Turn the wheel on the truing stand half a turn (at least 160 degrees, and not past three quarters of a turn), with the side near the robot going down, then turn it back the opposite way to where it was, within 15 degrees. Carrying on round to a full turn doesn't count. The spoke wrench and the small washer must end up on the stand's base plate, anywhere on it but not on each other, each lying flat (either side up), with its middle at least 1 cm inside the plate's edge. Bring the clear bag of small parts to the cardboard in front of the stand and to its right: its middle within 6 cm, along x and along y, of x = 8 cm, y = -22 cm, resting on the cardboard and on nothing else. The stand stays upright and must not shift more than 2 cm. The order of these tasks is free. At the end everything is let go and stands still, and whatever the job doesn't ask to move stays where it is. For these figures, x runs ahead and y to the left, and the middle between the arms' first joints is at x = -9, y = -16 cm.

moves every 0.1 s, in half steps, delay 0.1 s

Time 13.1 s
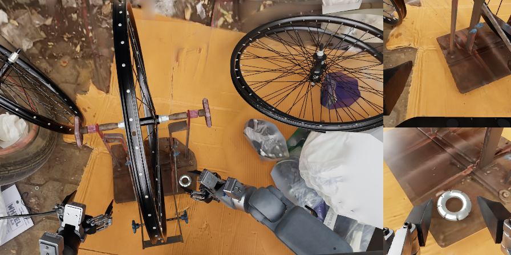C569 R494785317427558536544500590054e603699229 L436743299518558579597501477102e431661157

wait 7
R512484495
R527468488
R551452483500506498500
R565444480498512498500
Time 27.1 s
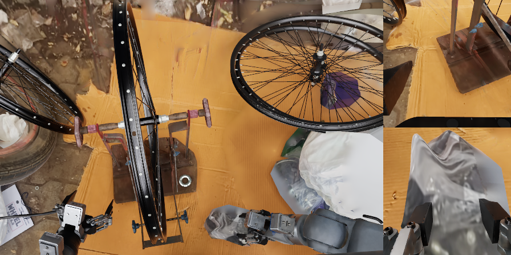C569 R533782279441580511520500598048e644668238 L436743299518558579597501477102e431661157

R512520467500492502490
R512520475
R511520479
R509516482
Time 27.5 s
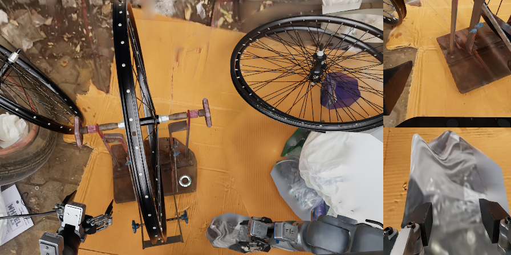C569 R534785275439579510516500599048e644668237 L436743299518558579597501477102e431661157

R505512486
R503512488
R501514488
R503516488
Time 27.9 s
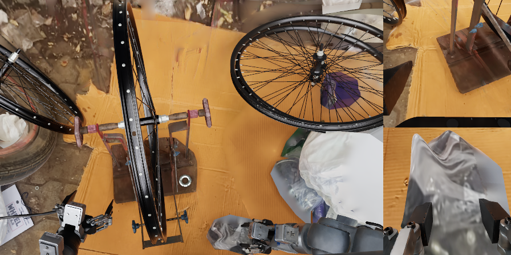C569 R535787274440579510516500599048e644669237 L436743299518558579597501477102e431661157

R503516488
R503510490
R501506490
R500504492500500500540
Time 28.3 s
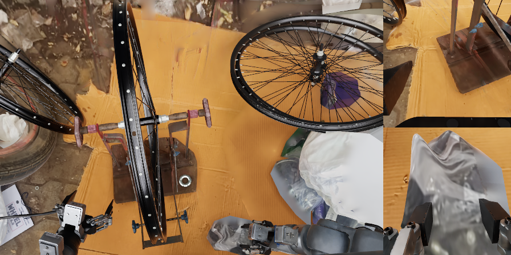C569 R535788273440579510516500599048e643669237 L436743299518558579597501477102e431661157

R500504492500500500540
R500504492500498500540
R503504490498498500530
R502504492498500500515
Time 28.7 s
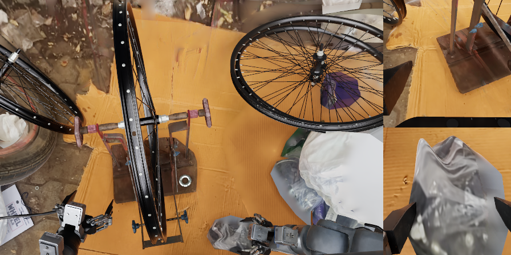C569 R535788273439579510515500599093e643669237 L436743299518558579597501477102e431661157

R504504496500500500508
R502502498
hold
hold
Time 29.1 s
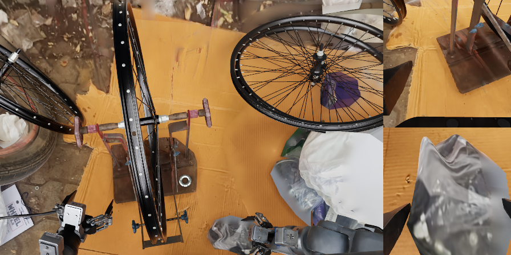C569 R535788273439579510516500599101e644668236 L436743299518558579597501477102e431661157

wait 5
R516480497
R528458496500502498500
R532434496
R522418497
R510408527502500508500
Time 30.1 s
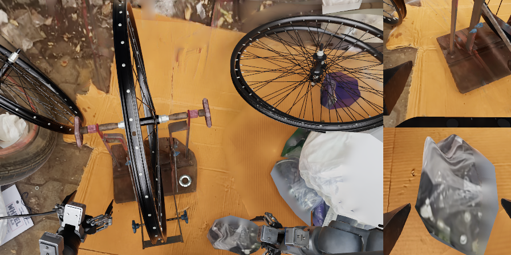C569 R542778272441580510516500599101e649660235 L436743299518558579597501477102e431661157

R495404552505500512500
R490404576509500513483e516466497
R490406576507500510483e512472497
R490408576507502512478
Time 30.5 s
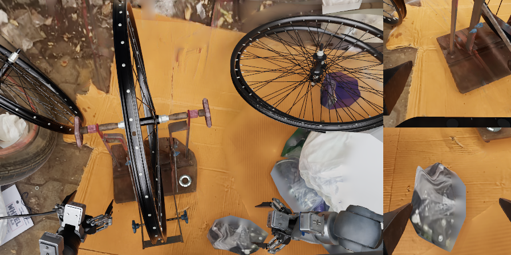C569 R542760283435575512516498599087e654651236 L436743299518558579597501477102e431661157

R490410576507502512487
R489410578507502512485
R489408578509500511491
R489408578509500511490
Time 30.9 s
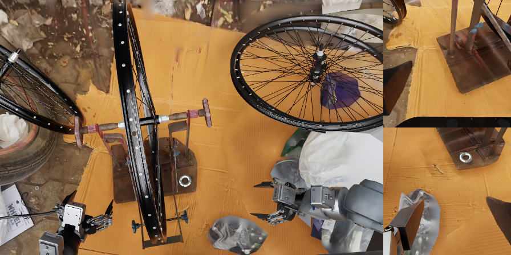C569 R540743297429569516518495598069e656646237 L436743299518558579597501477102e431661157

R488406575507500510494
R486406575507500510493
R486406575509502511500e498506506
R486408573509502511500e494512506
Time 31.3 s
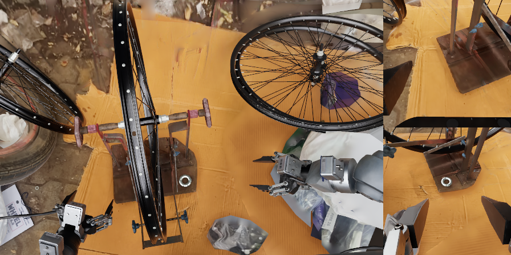C569 R538725312425563520519491598061e656645240 L436743299518558579597501477102e431661157

R482408571507500512500
R482408571505500510500
R485406577507502510500
R484406575507502510500
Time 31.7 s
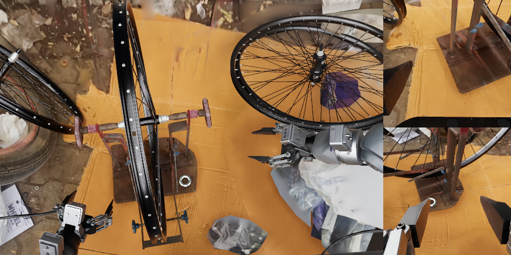C569 R535708325421557522519489597060e655647243 L436743299518558579597501477102e431661157

R484408575507502510500
R484406575507500510500
R486406573507500510500e476534539
R481410577507502510500e469538544
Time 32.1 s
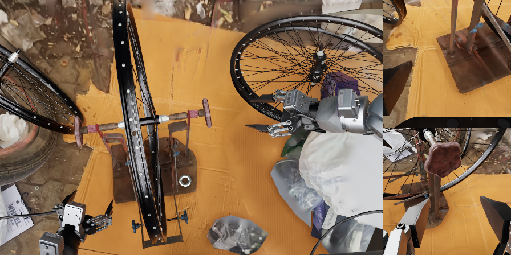C569 R532690339417551524520487597060e651651250 L436743299518558579597501477102e431661157

R475414579507502510500
R468434572508502508500
R464452566508502508500
R461464556504500508500
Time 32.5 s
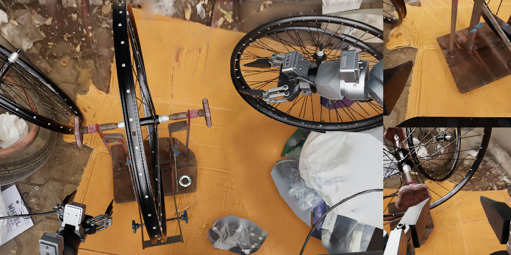C569 R526677353415544528522483596060e644657260 L436743299518558579597501477102e431661157

R455476553504500508500
R449486555504502508500
R445494551504502506500
R445498551504500506500
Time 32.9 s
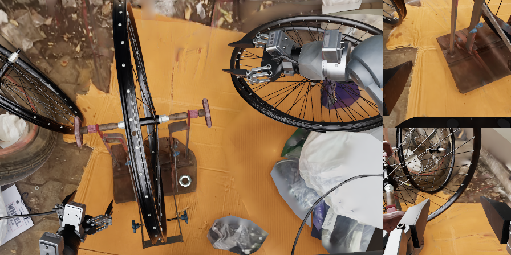C569 R516674363413539529524482596060e635662270 L436743299518558579597501477102e431661157

R443502549504500506500
R443508549504500506500
R441508547504500506500
R441508549504502506500
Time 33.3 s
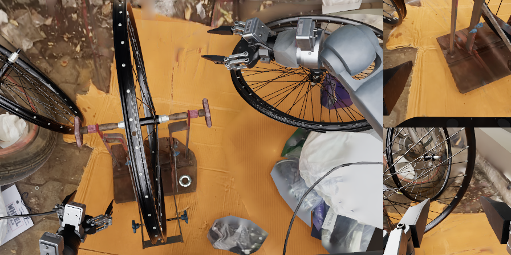C569 R504676372411535529524481595060e625666278 L436743299518558579597501477102e431661157

R441508547504502506500
R441508547502500506500
R441510549502500506500e432518532
R443510549504502506500e432516530
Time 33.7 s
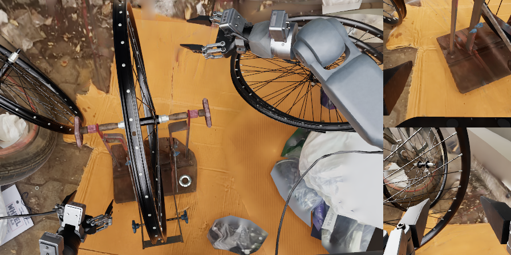C569 R492678381410531530525479595060e614668285 L436743299518558579597501477102e431661157

R466504528
R474504527
R468502530502500504500
R460500528
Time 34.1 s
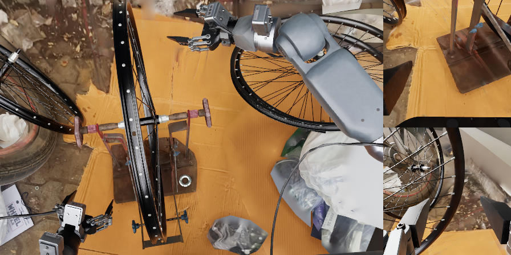C569 R485678387409527531526479594060e606670289 L436743299518558579597501477102e431661157

R473506522502502502500
R479502519
R479502515
R483498513502500502500
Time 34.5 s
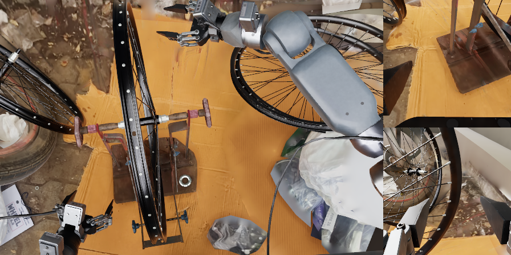C569 R480680390409526532527478594060e600670291 L436743299518558579597501477102e431661157

R487498511
R489500509
R487498509
R488496507500500502500
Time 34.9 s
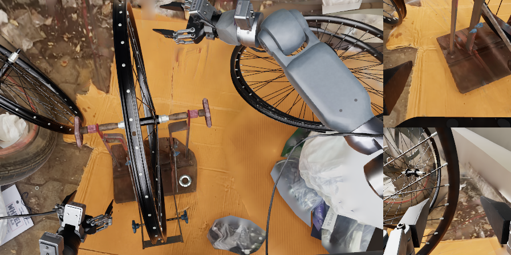C569 R478680392409526532527478594060e598669293 L436743299518558579597501477102e431661157

R488498507
R492498506
R494496504
R496496502
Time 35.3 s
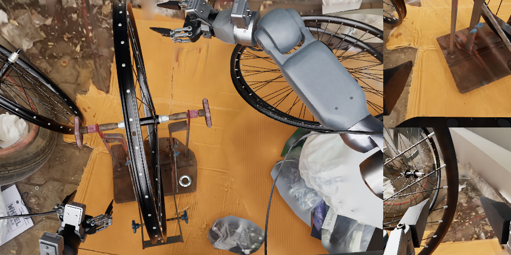C569 R477681393409525532527479594060e596669293 L436743299518558579597501477102e431661157

R496494500
R496494500
R498494500
R498496500
hold
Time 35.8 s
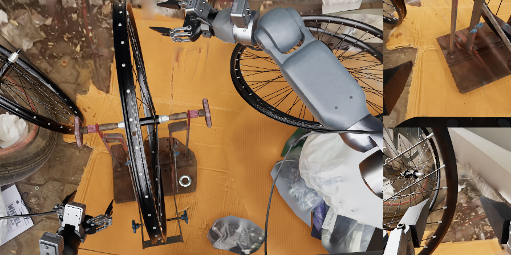C569 R477680393409525532527478594060e594669294 L436743299518558579597501477102e431661157

hold
R476504507502500502494
R455510513502498502494
R441518517500498500490
R451520523500500500493
R459518520500502500495
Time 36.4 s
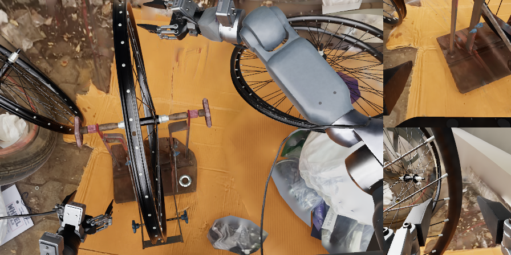C569 R466681396408523531526477594050e587667297 L436743299518558579597501477102e431661157

R469520518498502498494
R475514515498500498495e479478517
R479510513e485478517
R485512511
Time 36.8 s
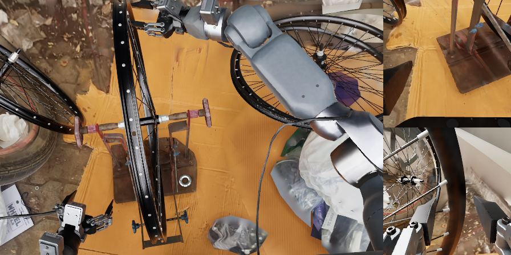C569 R460683399408523531526478594044e581665299 L436743299518558579597501477102e431661157

R488510505
R490506505
R492504508
R490506505e497484510
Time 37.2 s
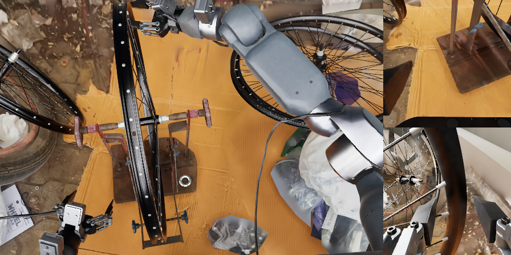C569 R458684400408524531526478594044e578663301 L436743299518558579597501477102e431661157

R492508506e499484510
R494510506
R498506506
hold
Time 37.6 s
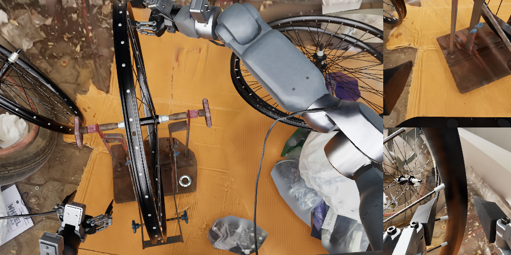C569 R456685400408524531526478594044e577661302 L436743299518558579597501477102e431661157

R502502502500502500494
R502502502500502500494
R502502498500500500488
R504506500500500500488
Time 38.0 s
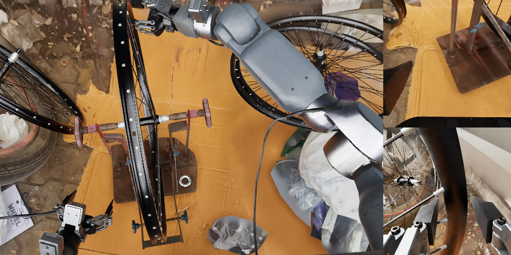C569 R456685401408524532527478594037e577661302 L436743299518558579597501477102e431661157

R502504500500500500488
R500504500500500500488
R500502500500500500488
R502498502500500500488
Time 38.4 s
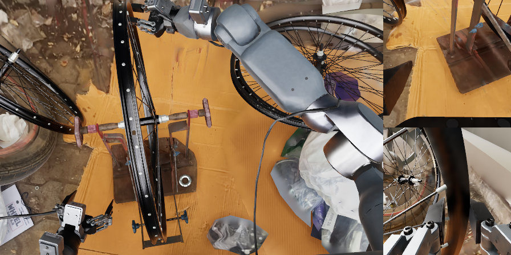C569 R456686400408524531526478594022e577661302 L436743299518558579597501477102e431661157

R502496504500500500488
R502496504500500500494
R502496504500502500494
R502496504500502500494
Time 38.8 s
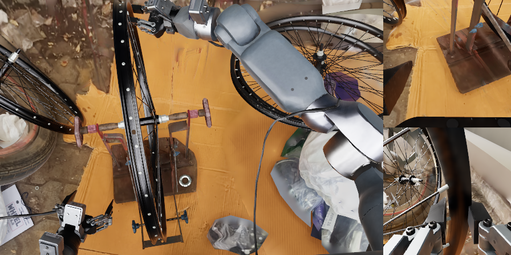C569 R456686400408524531526478594022e577661302 L436743299518558579597501477102e431661157

R502496504502500500504
R502498504
R502498504
R502498504
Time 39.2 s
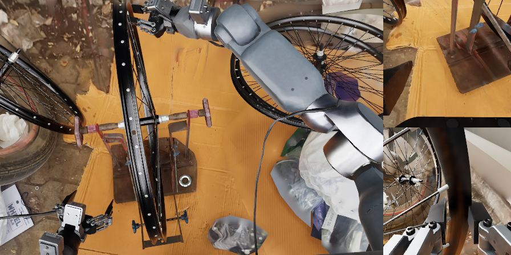C569 R456686400408524531526478594022e577661302 L436743299518558579597501477102e431661157

R502498504
R502498504
R502498504
R502480500508502502500
R502462494514502503500
R505434484526500506500
R505416476534500506500
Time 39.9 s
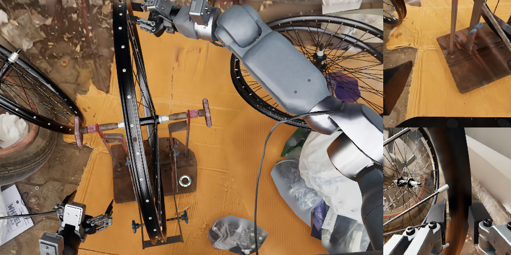C569 R456679398408519533526470591022e581662301 L436743299518558579597501477102e431661157

R508408464538500506500
R508406458540500506500
R509408450540498506500e557498489
R509410444540498506500e553498489
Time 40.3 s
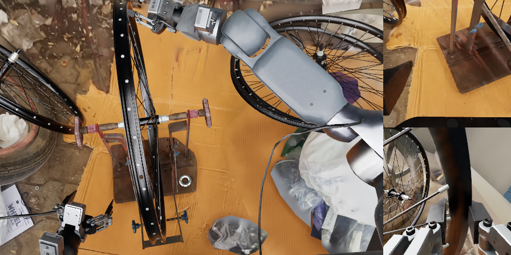C569 R457662390407506536528447580022e591664298 L436743299518558579597501477102e431661157

R510414436540500506500
R510416432540500508500
R510422424540498508500
R511428420540498508500
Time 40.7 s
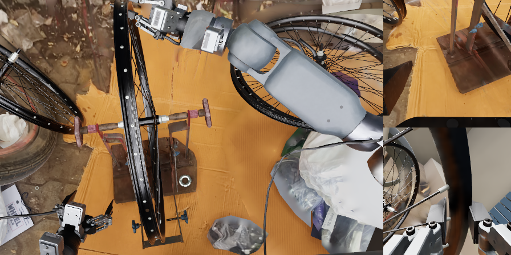C569 R460647378407493535529428562022e600664295 L436743299518558579597501477102e431661157

R510440424534498508500
R510450430530500506500
R509460442526500506500
R510464438526498506500e517520475
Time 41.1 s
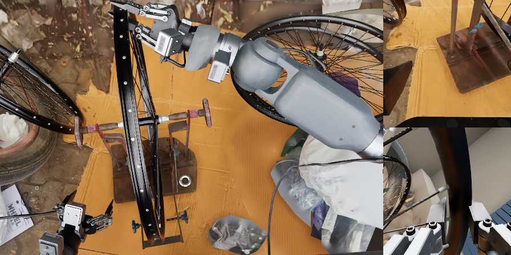C569 R462638364407482532532416545021e607666291 L436743299518558579597501477102e431661157

R510464434528498506500e516524473
R510468438524500505500
R512474437524500505500
R512474431526500506500
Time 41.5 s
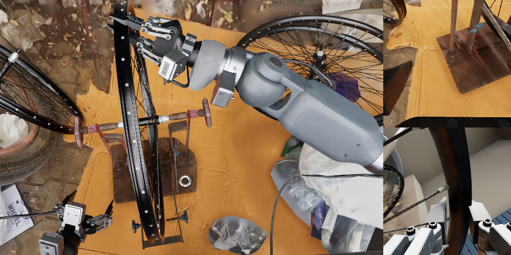C569 R463633352407474528534410529021e610669287 L436743299518558579597501477102e431661157

R512478437524500505500
R512482437524500505500
R514484431528500506500
R514488437524500505500e512522469
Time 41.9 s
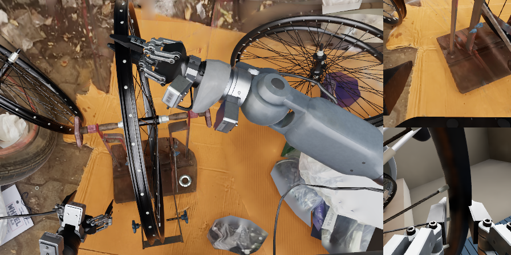C569 R465630339408467522536407511021e614671282 L436743299518558579597501477102e431661157

R514492437524500505500e510524467
R516494433526500506500
R513496441522500505500
R514500439524498505500
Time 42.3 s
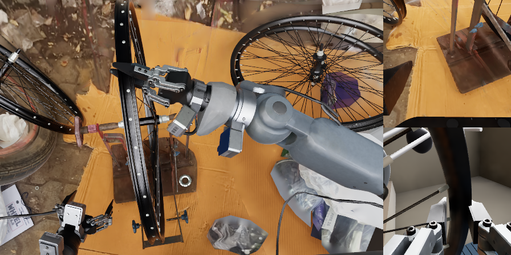C569 R468630326409462515538408494021e617674277 L436743299518558579597501477102e431661157

R514504431528498506500
R511504441522498505500e510514473
R511508441522496505500e508516472
R514512437528496506500
